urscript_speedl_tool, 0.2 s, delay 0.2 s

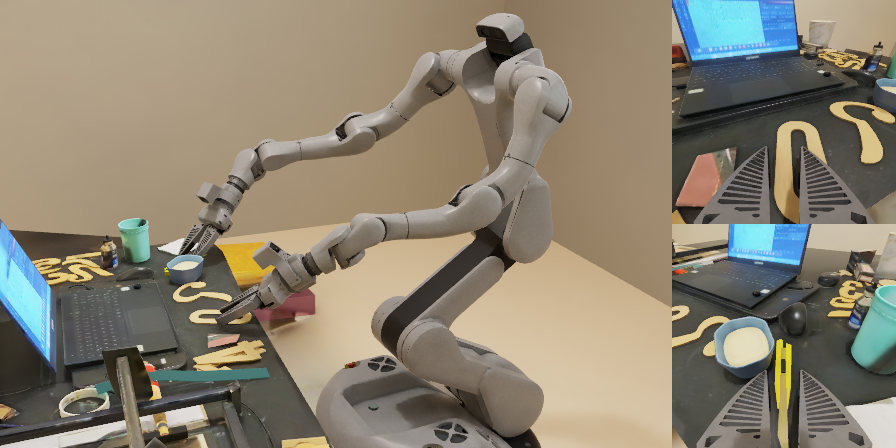R -413 799 1918, -48 63 -62, -79 1 61, 39. L -264 804 1574, -84 54 4, 5 -1 100, 39. Base. Camera 824, 0 34 94, 100 0 0

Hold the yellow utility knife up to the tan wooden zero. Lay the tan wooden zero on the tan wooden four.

speedl(in_tool([-0.003, 0.006, 0.000, -0.02, -0.01, -0.02]), a=5) # right
rq_move(172) # right
speedl(in_tool([0.014, 0.000, 0.000, 0.01, 0.03, 0.02]), a=5) # left
rq_move(171) # left
set_base([0.000, 0.000, 0.00])
